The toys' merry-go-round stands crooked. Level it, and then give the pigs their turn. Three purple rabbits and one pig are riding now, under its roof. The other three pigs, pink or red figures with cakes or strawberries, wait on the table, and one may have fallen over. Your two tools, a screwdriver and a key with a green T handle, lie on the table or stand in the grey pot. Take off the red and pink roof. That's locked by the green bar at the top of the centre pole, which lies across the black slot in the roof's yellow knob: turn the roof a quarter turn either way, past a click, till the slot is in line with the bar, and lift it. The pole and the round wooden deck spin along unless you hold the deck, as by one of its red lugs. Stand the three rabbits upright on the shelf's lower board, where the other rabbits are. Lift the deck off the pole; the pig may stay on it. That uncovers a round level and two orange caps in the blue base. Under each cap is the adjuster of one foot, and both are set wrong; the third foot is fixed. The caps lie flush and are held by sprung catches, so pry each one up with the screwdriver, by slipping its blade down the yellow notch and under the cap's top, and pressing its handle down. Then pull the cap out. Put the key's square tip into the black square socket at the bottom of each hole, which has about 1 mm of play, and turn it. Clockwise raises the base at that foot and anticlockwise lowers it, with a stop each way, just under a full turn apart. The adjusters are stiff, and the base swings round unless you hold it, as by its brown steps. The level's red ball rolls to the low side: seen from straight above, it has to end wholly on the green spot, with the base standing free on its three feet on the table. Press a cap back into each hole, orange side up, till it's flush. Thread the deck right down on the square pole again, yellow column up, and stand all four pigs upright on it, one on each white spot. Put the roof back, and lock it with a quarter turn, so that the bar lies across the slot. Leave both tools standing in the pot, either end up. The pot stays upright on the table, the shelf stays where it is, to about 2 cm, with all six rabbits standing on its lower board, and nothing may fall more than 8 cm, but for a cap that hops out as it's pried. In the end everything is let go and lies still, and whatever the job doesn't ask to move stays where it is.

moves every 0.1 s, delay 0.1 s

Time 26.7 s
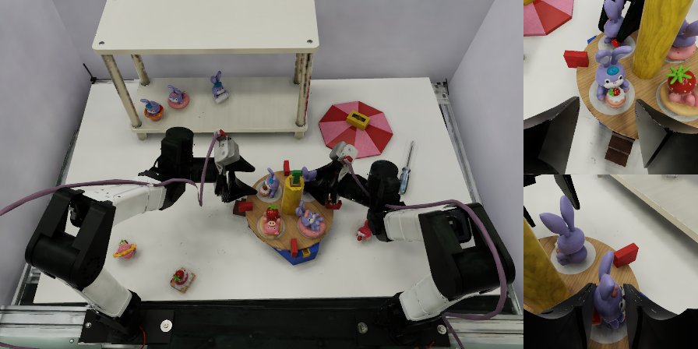C558 R524706379413512548549504587028 L495703374597521513513500401059

R501503499499500499485
R501503499499500499485
R502496498496501499490
R503489497494501498490
R501480510495504499490
R499470524499506500490
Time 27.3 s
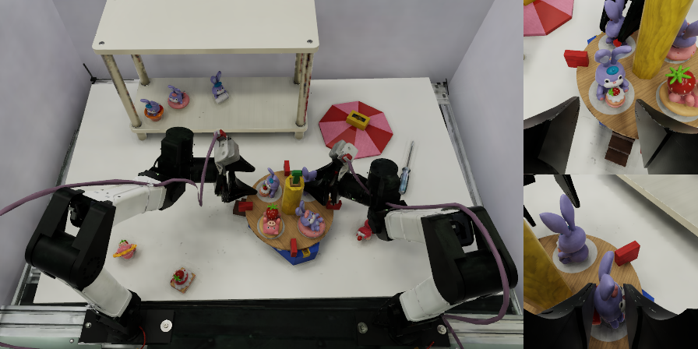C558 R525704378413515547549507587028 L495703374597521513513500401059

R492469548502510500490
R485473563501513499490
R475486573499515498490
R471495576497516498490
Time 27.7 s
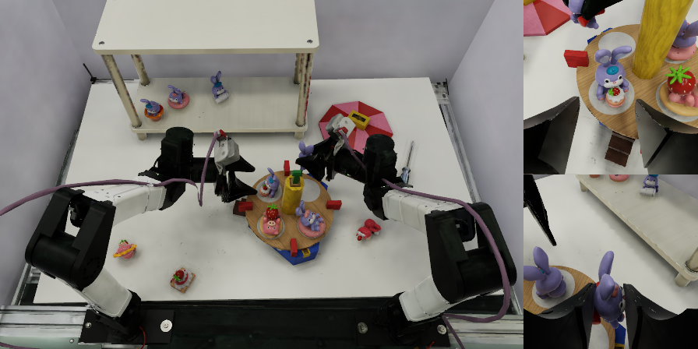C558 R520694396418514555556503583028 L495703374597521513513500401059

R467504575497518498490
R466508574497519497490
R463510571498519498490
R461509569499519498490
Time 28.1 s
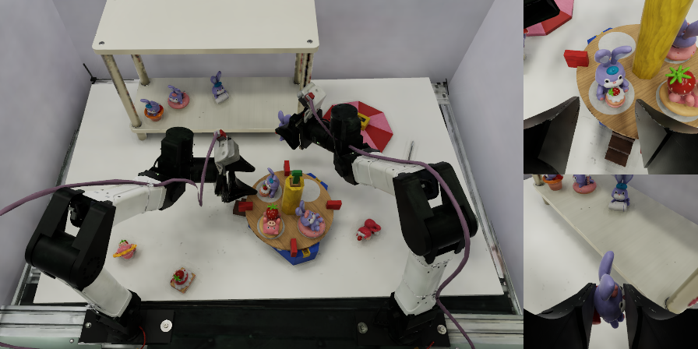C558 R508697419427519565567503574028 L495703374597521513513500401059

R465508563500518500490
R468506557501517500490
R476504548502515501490
R482502542503513502490
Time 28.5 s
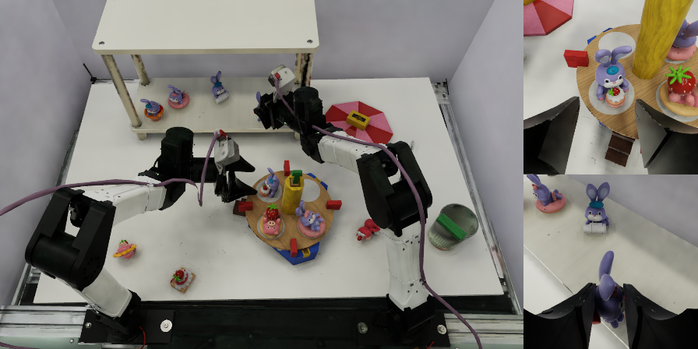C558 R496701437437520575577501564028 L495703374597521513513500401059

R488499531503509503490
R492497523503506503490
R496495514502504503490
R497492508503503503490
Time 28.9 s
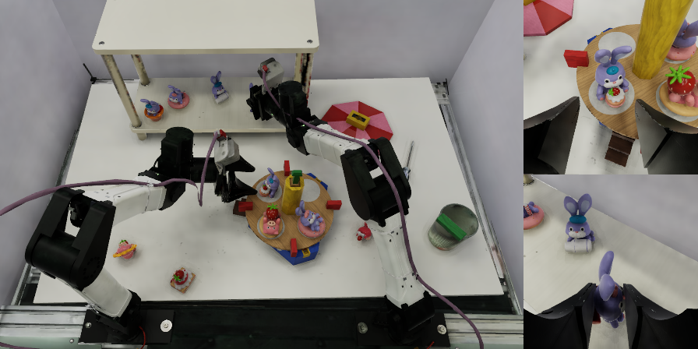C558 R493703444441519579580501560028 L495703374597521513513500401059

R497491504503502503490
R497491503503501503490
R497491503503501503490
R496491503503501503490
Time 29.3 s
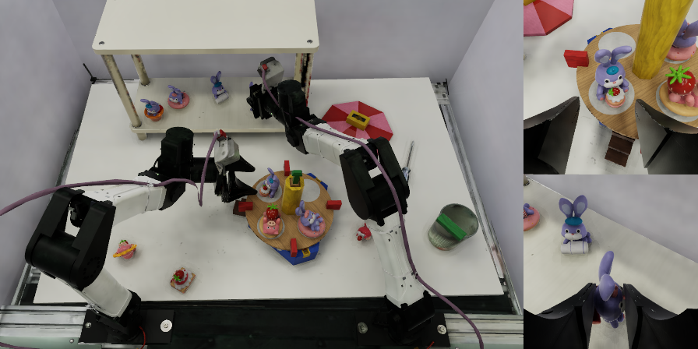C558 R494703445443519580581501558028 L495703374597521513513500401059

R496491503503501503490
R497491503503500502490
R497493502
R499495501
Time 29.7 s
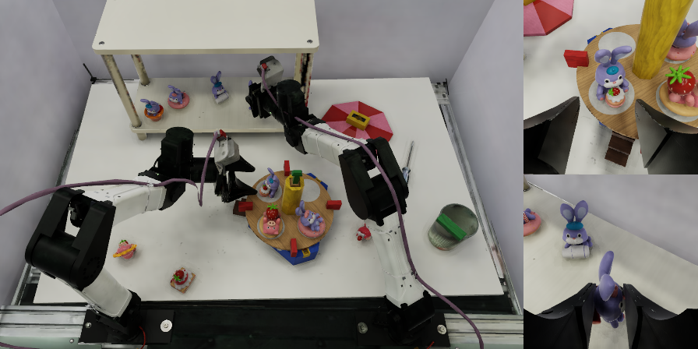C558 R493702446443517580582501558028 L495703374597521513513500401059

R500498501
hold
hold
hold
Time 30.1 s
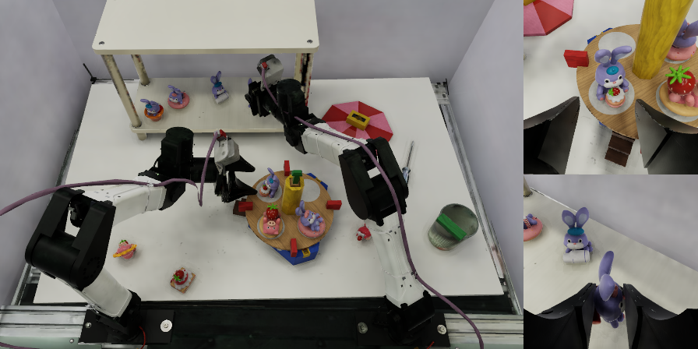C558 R493701446443516580582501558028 L495703374597521513513500401059

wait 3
R501505500499500505490
R501510501499499510490
R503517501498499510490
R505525499497500507490
R505529496495499503490
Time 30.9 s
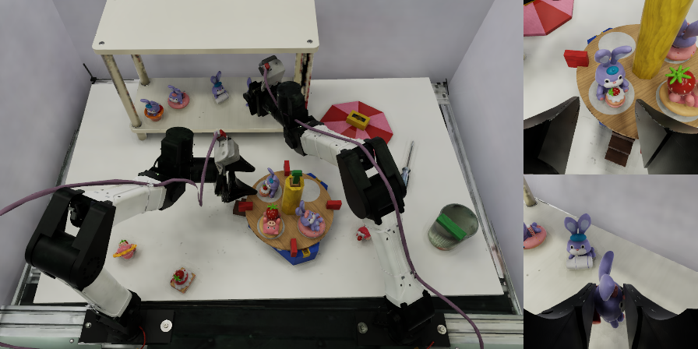C558 R491703446442511580581507558028 L495703374597521513513500401059

R507526497496500501490
R507518498497500501490 L512501503501499499500
R507513498 L524502507501497498500
R507511498 L534506508501498498500
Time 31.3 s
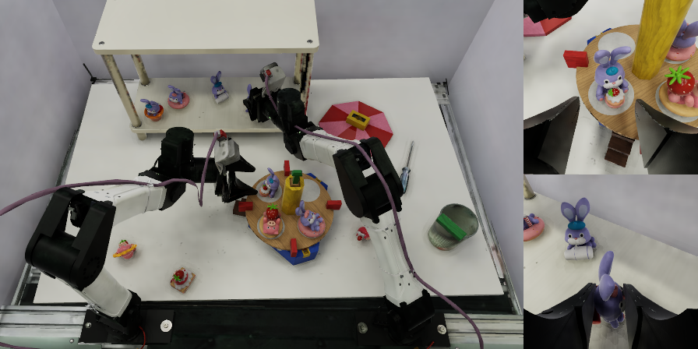C558 R491706446441511580581509558028 L497702373597520512512501401059

R507511498 L538512511499497499500
R507512498 L532512514499497500500
R507513498497500499490 L526505515500497500500
R506511498497500499540 L516498515502497499500
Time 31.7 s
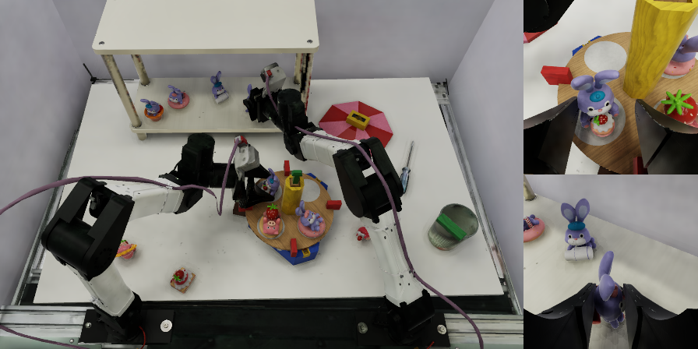C558 R492708446441512580581509558028 L507707372597522509510498401059

R504506499498500499540 L509497514502497499500
R501503499499499500537 L505499512501497499500
R499502498499499500506 L505500512501497499500
R499502498 L505500511501497499500
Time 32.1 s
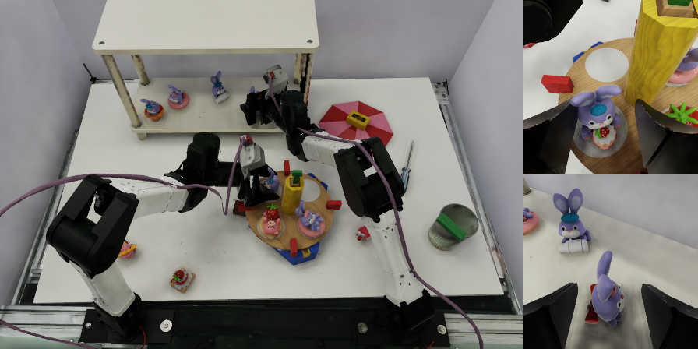C558 R493709446441513580581510558069 L508706372597521510510499401059

L504500511501497499500
L504500509
L503499506
R507494491 L502498503
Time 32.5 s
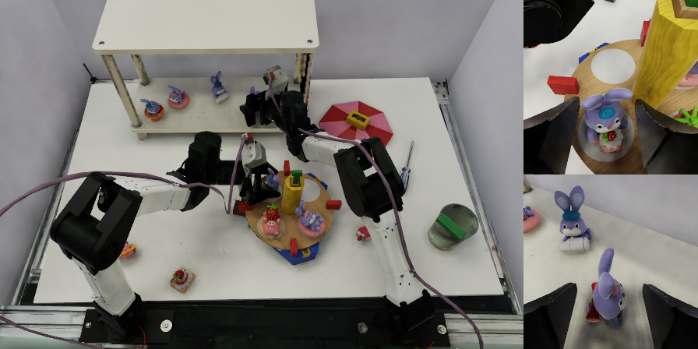C558 R493709446441513580581510558069 L509707375597521512513499401059

R513488482499501500500
R517487465495502498500
R517474455492503498500
R523479444485505496494 L500501499500500501460
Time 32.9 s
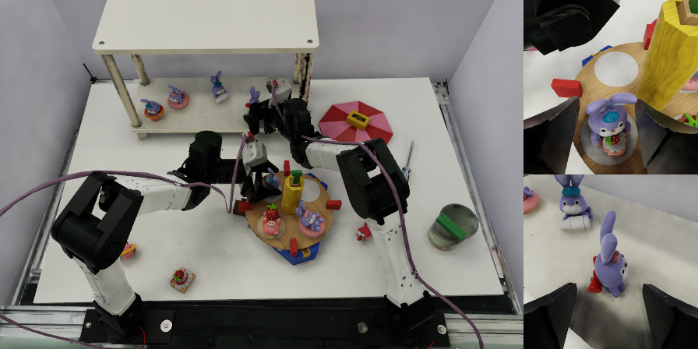C558 R498713437442520579581512557069 L510706375597520513513500401059

R528484440481507495494 L500501499500500501460
R545489444477510494492 L499492498498500501463
R559495449474512493500 L498484498497500502477
R575499461472516493494 L494477507498497501477
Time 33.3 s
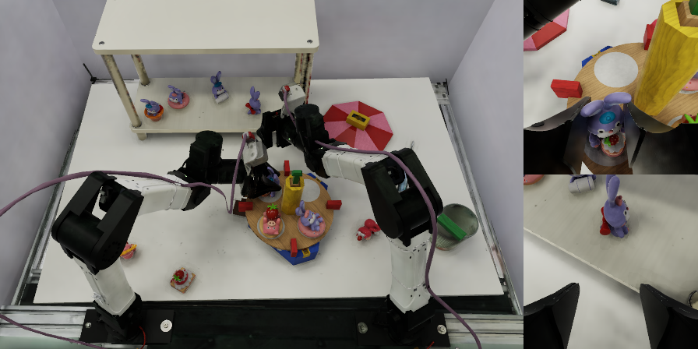C558 R507710419447538576585519550062 L510706376597521513513499401035

R588504469471520493500 L490469516501494500477
R593509473471522492494 L480470536503487498490
R590513469470523492500 L472474555503482497490
R583515465469522490494 L461482571503476497490
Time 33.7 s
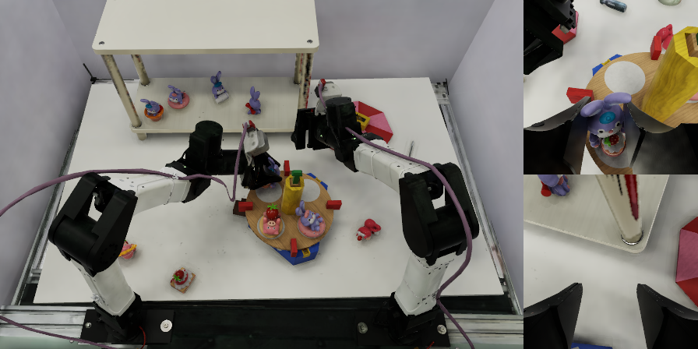C558 R535711414465559573594525525055 L508699383596520520520501402035

R581513465470522490500 L457489579502474497490
R580506469472522490500 L456497579502473496490
R583501474474522490500 L454498579502473495490
R583500476476522490500 L453499576504474494490
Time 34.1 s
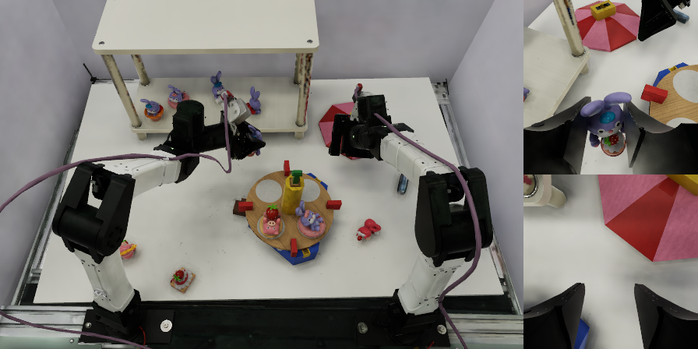C558 R560716406485579559598521497052 L496698406588517544545501411035

R582504477476522491500 L453499574505475494490
R575512476476520492500 L458505567503478496490
R569514476477518492500 L463512560500481498490
R557511479481514493500 L473511550498486500490
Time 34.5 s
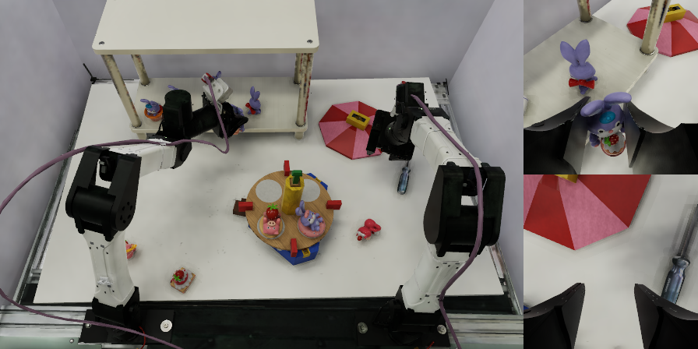C558 R585718402501590545595513471052 L484702427576515563564500423035

R547505483485511493500 L479510543496489501490
R534501488489507494500 L485503532497493501490
R525498492492505494500 L488500524497495501490
R515497494494502495500 L490501514498497501490
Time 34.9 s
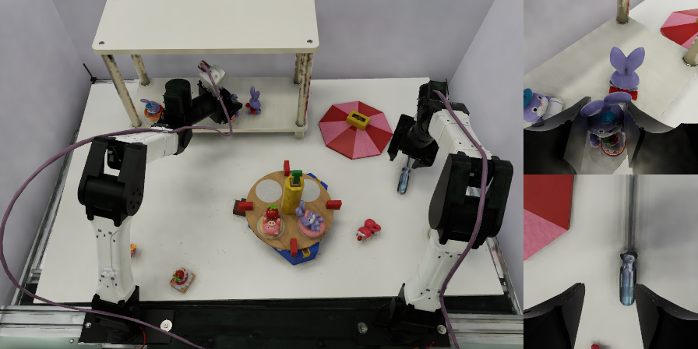C558 R597720400508593535591507460052 L482703439571515568569500428035

R509497494496501496500 L491503508498497501490
R506497495496500497500 L491505504498498501490
R504497495497500497500 L491506502498498501490
R504497495497500497500 L491505502
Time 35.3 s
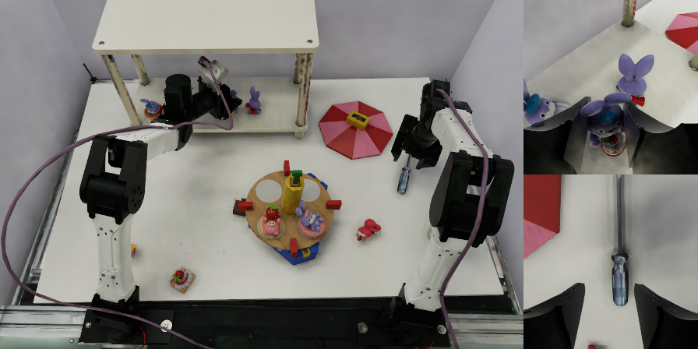C558 R598720399509594534591506459052 L481702440571516569570500428035

R504497496497499497500 L491504503
R504497496497500497500 L492504503
R503497498 L495503502
R502499498 L498501501
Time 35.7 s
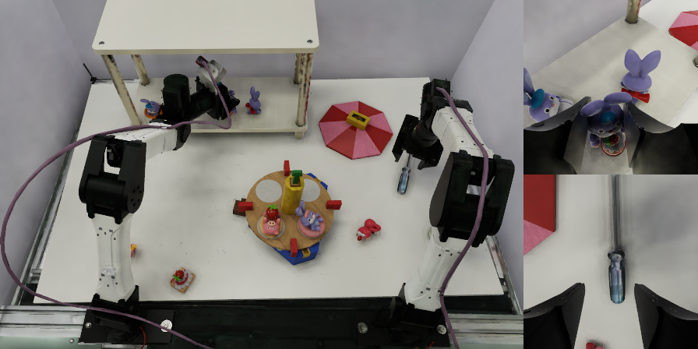C558 R599719399512594532591503458052 L479704441570517570571499429035

R501501498
L501498500
L501497500
L501497500
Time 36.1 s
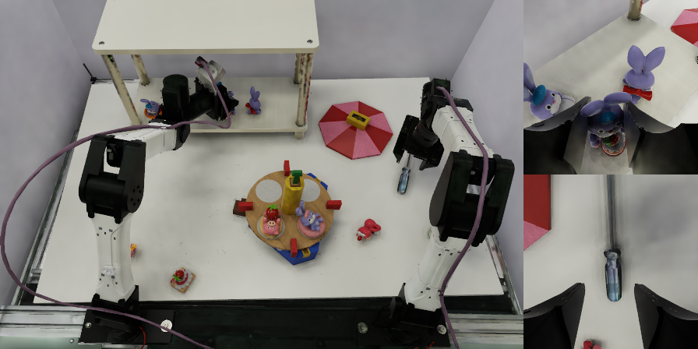C558 R599720398512594531591501459052 L479704441570517570571499430035

L501498500
L501498500
L501498500
L501498500
L501498500
L501498500
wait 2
R500510502503497500500 L502505500
R501520503505494500500 L503510500502500499490
R500531499504494500500 L503516499501500500490
R498534494502495501500 L502521498500500500490
R498527495502498501500 L501521497
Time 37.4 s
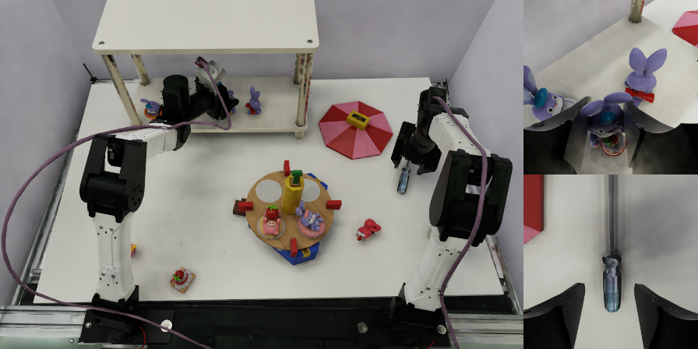C558 R599728396512594531593501463052 L479705442569516570571500430035

R498522495501499501500 L500518496
R499514497 L500515495
R499509499 L500514495
R499506499 L500514494
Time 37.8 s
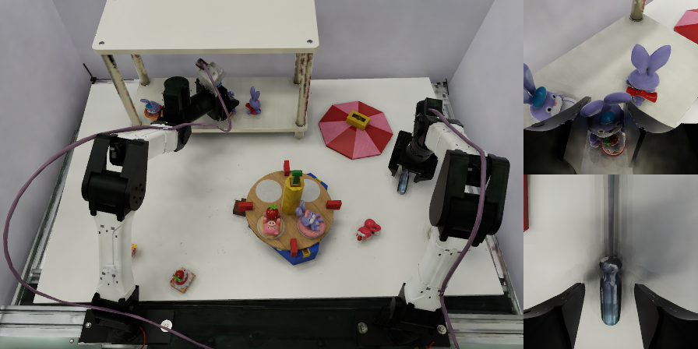C558 R599732396512594532593501463052 L479706442569515570571500430035

R499506498 L500515494
R498506497 L500513495497500500526
R498506496 L500507498499500500526
R498505496 L501502500500500500523
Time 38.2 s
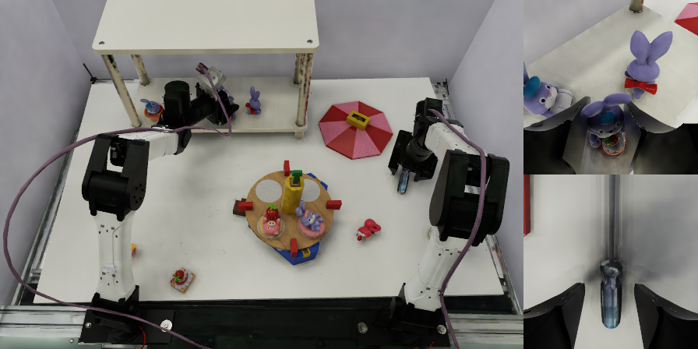C558 R599732396512594533593501463052 L479709441569517570571499430058

R499504496
R499502498 L500502499
L501503499
L501503499
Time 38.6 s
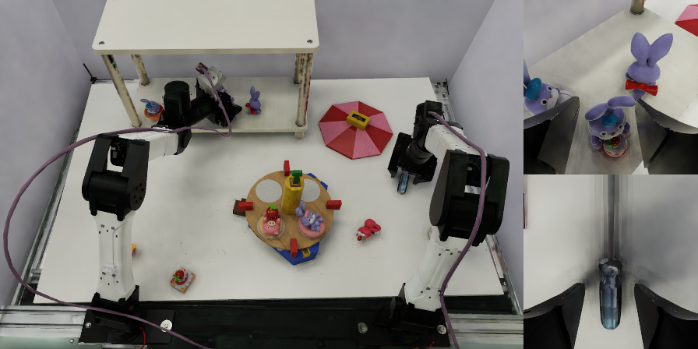C558 R599733395511594532593502463052 L479709441569516570571500430060

R500499501500500500460 L492499490
R500499500500500500460 L484496480500501500500
R500499500500500500470 L474493469499498500500
R500499500500500500487 L469476465501496500500
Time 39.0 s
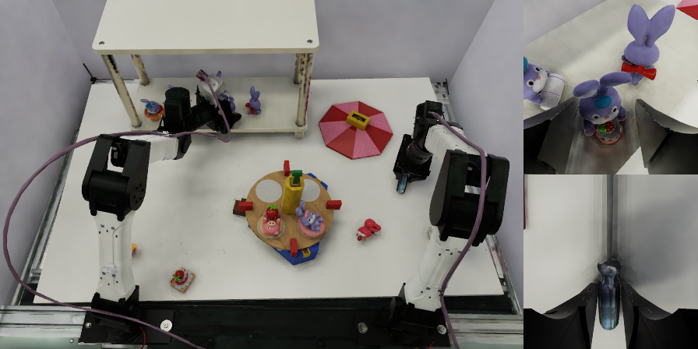C558 R599733395510594532593502463024 L478715437569521569571497430060

R500499500500500500487 L475462461500490501500
R500499500500500500487 L487461459498485503500
L504462452496482504500
L515466444493480505500
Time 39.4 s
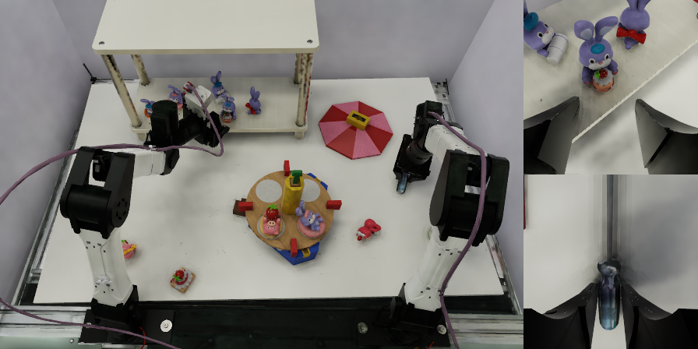C558 R599733395510594532593502463024 L471709422560525576579498438060

L520472440492479505495
L515477441491478505495
L508482444492477505495
L503486444491476505500
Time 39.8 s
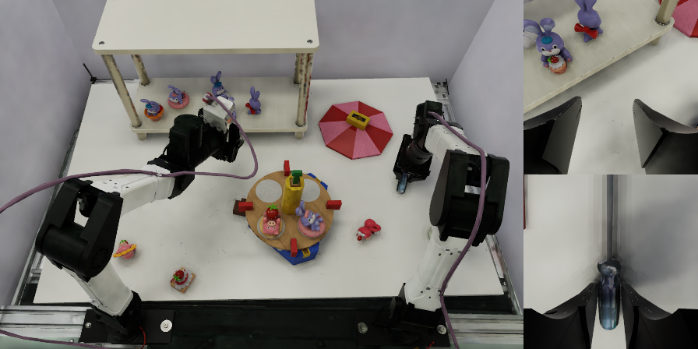C558 R599733395510594532593502463024 L483701402549532581585500448055

L500489443492476504500
L499489442492476504500
L496490441493476503500
L494490441494475503500
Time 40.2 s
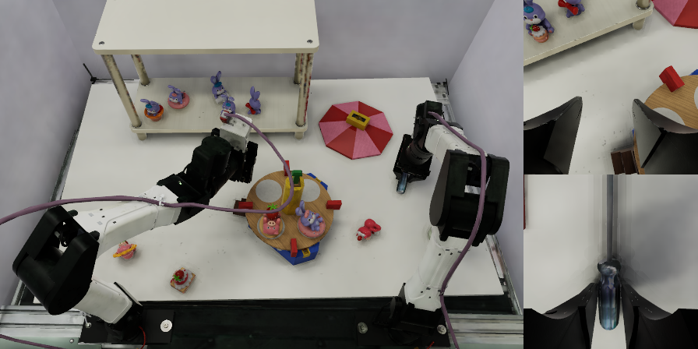C558 R599733395510594532593502463024 L490697383536539585592501460054

L493489441496475502500
L494486442498475502500
L497480446501477500500
L500476449503477498500
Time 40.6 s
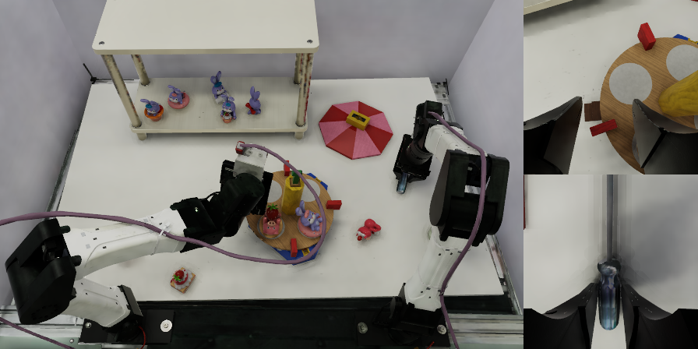C558 R599733395510594532593502463024 L495697362523544587596504472054

L501482455504479498500
L503490459504480500500
L503500465504482502500
L503502469505484502500
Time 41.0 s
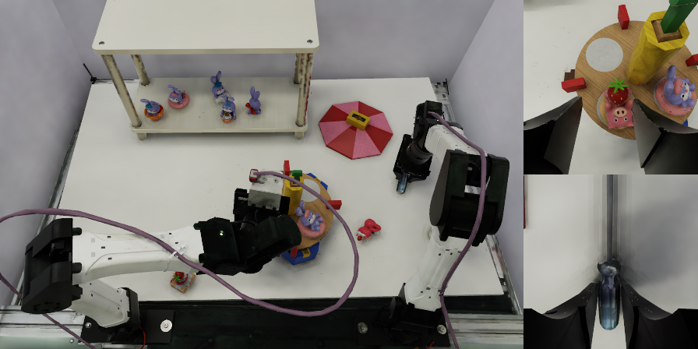C558 R599733395510594532593502463024 L503695345515543589599501483054

L504502473506485502500
L506501475507486501500
L507503478508487502500
L507504480509488502500
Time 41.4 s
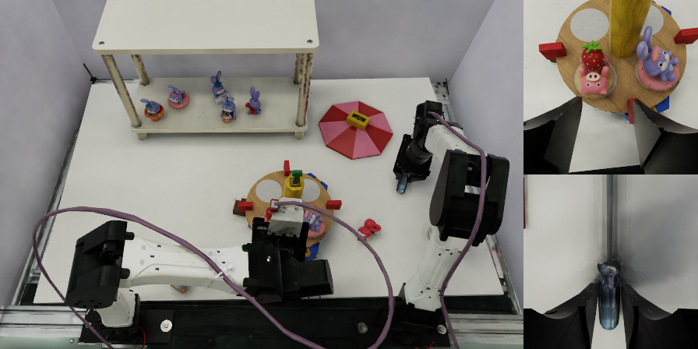C558 R599733395510594532593502463024 L511700334506542590600502492054

L506505484509489503500
L507504487509490503500
L506501492509492502500
L506497496508495502500
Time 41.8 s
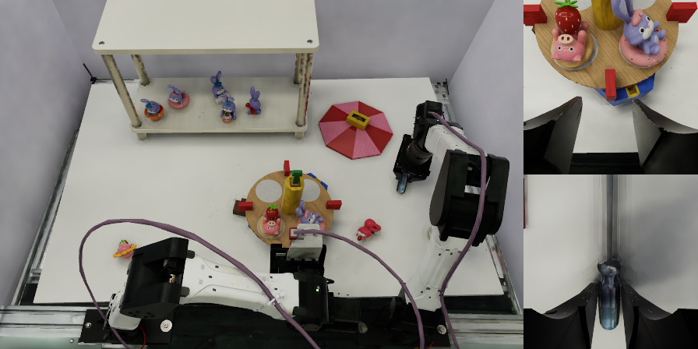C558 R599733395510594532593502463024 L518709327498540592600502501054

L499489501507497503500
L496483504507499503500
L493480506506500503500
L492481506506500504500
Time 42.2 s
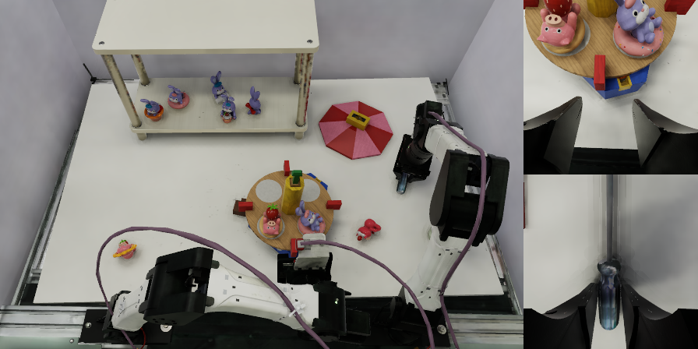C558 R599733395510594532593502463024 L520711326496539592600500504054

L493482506506500504500
L493482506506501504500
L493483505505501504500
L493488504504501505500
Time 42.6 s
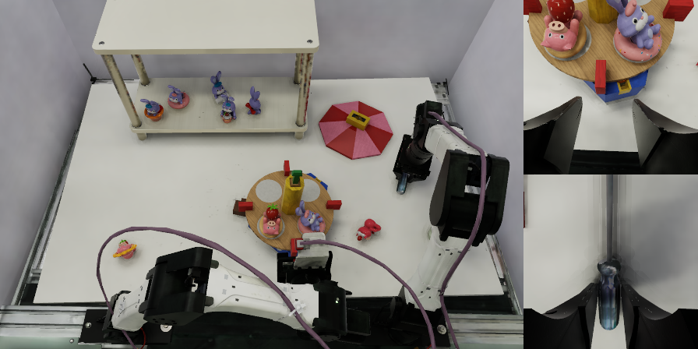C558 R599733395510594532593502463024 L519708327496536593600500504054

L494490502502500504500
L496493501
L497496500
L498500500
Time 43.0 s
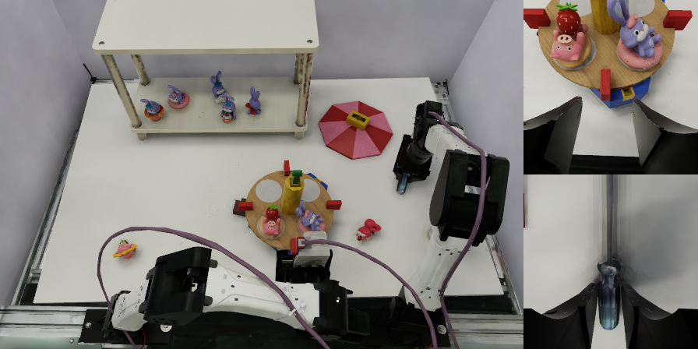C558 R599733395510594532593502463024 L518706328495533594600504504054

hold
hold
hold
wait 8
R500492498499505500490 L504509505499501498487
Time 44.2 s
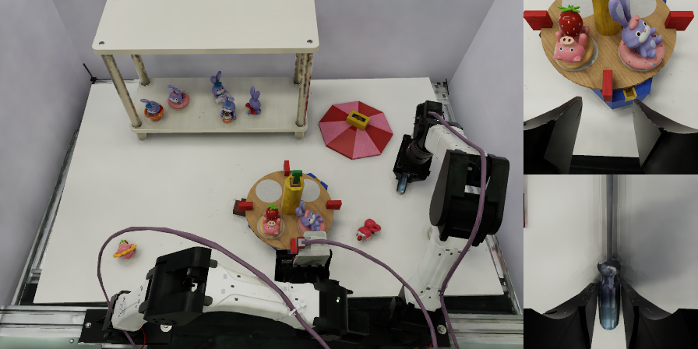C558 R599733395510594532593502463024 L518706328495533594600504504054

R501484495498510501490 L508517511498502496487
R502483495498523500490 L505521516499501497490
R505485495499536499490 L501519521
R506490492500550498490 L498511520500499499500
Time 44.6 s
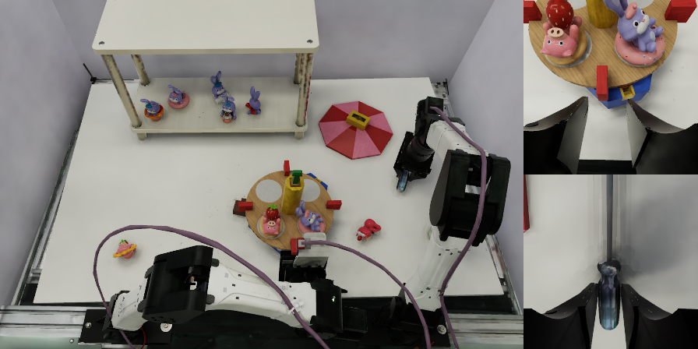C558 R599730395513595529587503452024 L519712330496535594600503503041

R508493490500560498490 L494507516500500501500
R506496490500563497490 L496501510
R504497492499562497490 L497498506
R503502493499556497490 L499496504
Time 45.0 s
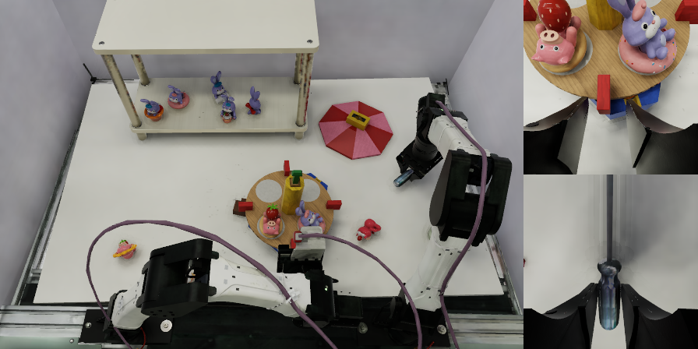C558 R601726393526595520551504414024 L518715333496535594600504503041

R502509492497550497490 L498496503
R502513490496541497490 L497496503
R502512492497534496490 L497496503
R502512494498525496490 L497496503500499500465
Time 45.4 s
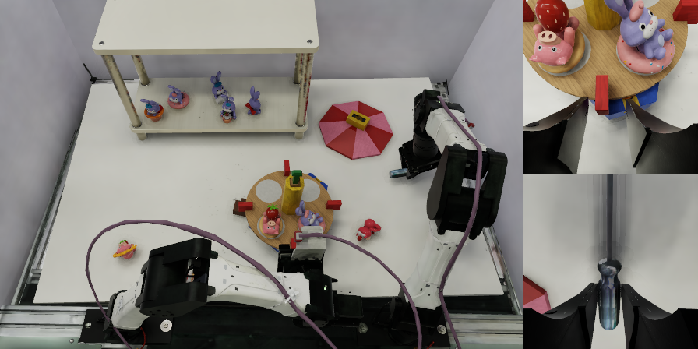C558 R601728393530595508512505401024 L518715333497535594600504502041

R502513496498518496490 L498497503500499500465
R503515496497511496490 L502499502500504499477
R502518494496506496490 L506499502501509497494
R502515493496503496490 L504498502500512497494
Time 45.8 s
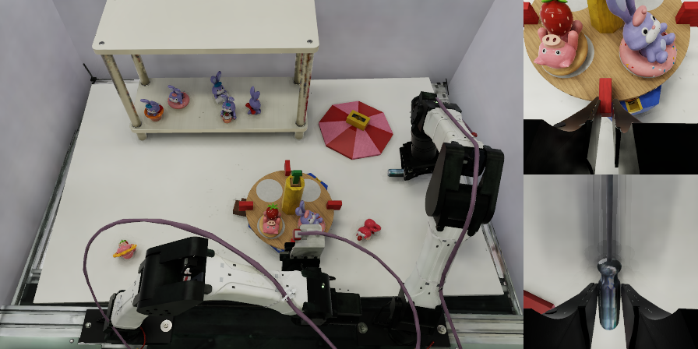C558 R601730393531595504499505400024 L517714334499535594600504500012

R502511494496502496490 L505497502501512496494
R502510493496502496490 L505497502500513497490
R502510492496502496490 L504496502500513497490
R502510493496502496490 L504495502500514497490
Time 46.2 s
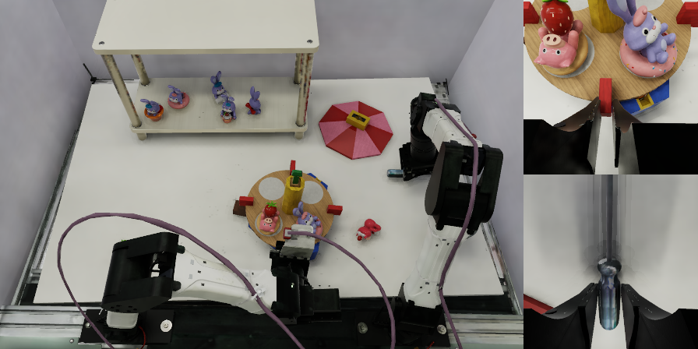C558 R601731393531595504498505400024 L513714334510536593599504488012

R502510493496501496490 L505495502500514497490
R502509493496501496527 L505495502501516497490
R501507493497501497527 L505494502501517497490
R500492489495500499524 L504494502500521497490
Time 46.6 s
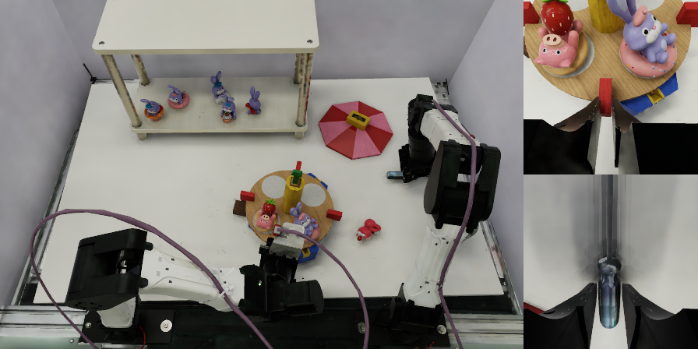C558 R601732392534594502497503400048 L509714335522536590597504474012

R499477486494499500500 L504493502500523497490
R499465491495495500500 L502494503500528498490
R500455499498491500500 L500494503501532499490
R500460504499481499500 L498496503500533499490
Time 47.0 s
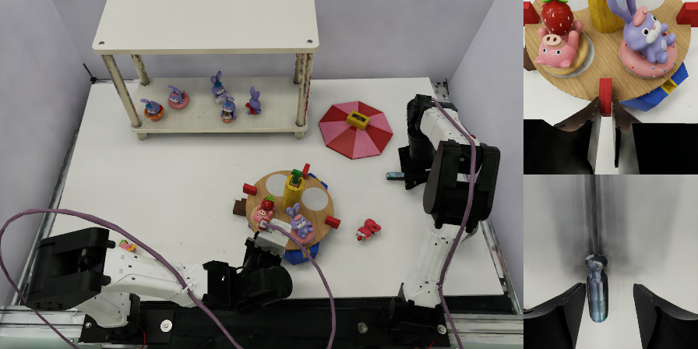C558 R601728390535594497498498400050 L504713337541538583589504455012

R499468504498471499500 L497498503500533500490
R497476501495461498500 L499499503500531500490
R496478501493454498500 L500501502500530500490
R496477503494450497500 L501501502500528500490
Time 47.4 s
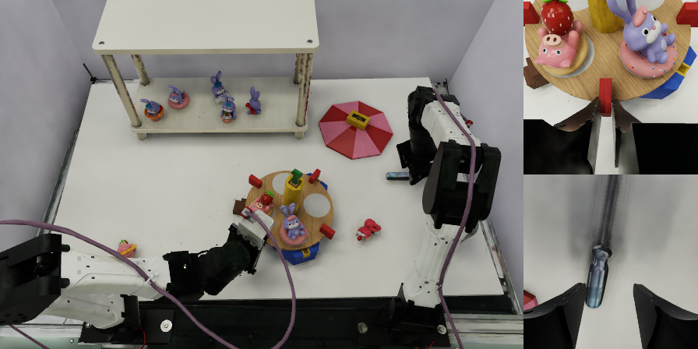C558 R601725390535594500525490404050 L498713341560539570575503434012

R496477504494449497500 L501502501500528500490
R496478504494449497500 L502502501500527500490
R496480503493449498500 L502502501500527500490
R496483502492449498500 L502502501500527500490
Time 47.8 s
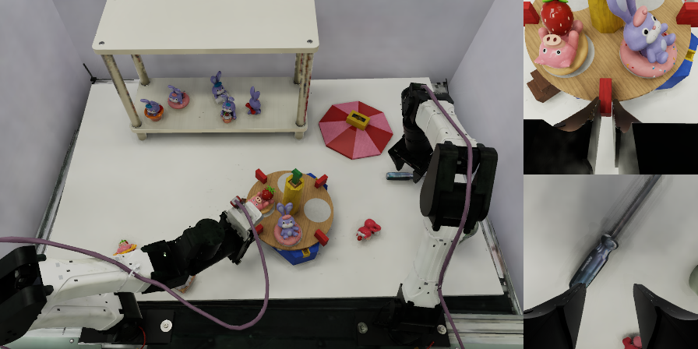C558 R599723390535593506565481426050 L494713345572540557562502421012

R495484503493449498500 L502501501500527499490
R492484504493449499500 L502501503500526499490
R490484505493448499500 L502501505499525499490
R488484508494448500500 L502501507499519499490
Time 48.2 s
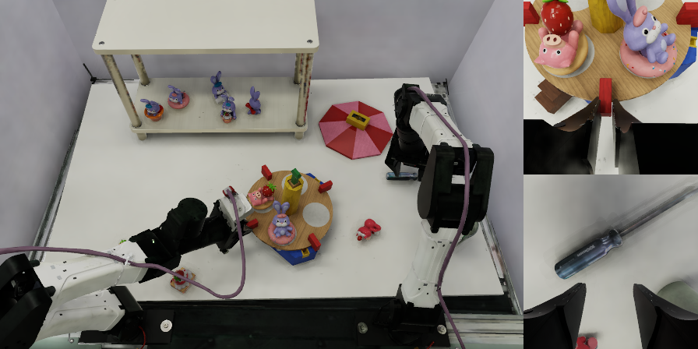C558 R598723390534594510589471464050 L491713349581539544547502412012

R487486508494448500500 L503500510499513500490
R487487508493449501500 L505500506499509500490
R487487509493449501500 L506500504499506500490
R487487509493449501500 L506500502499504500490
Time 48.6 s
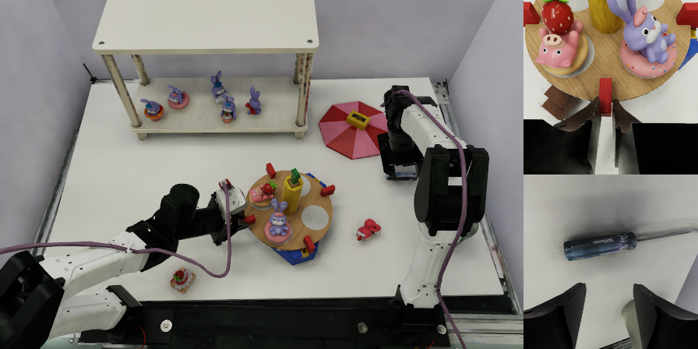C558 R595723391530594513594469511050 L490713351584539537539502408012

R486488508493448501500 L507500502499504500490
R486489508494448501500 L506501502499503500533
R486489509494448502500 L506501502499503500533
R486490510494448502500 L504497493497501501532
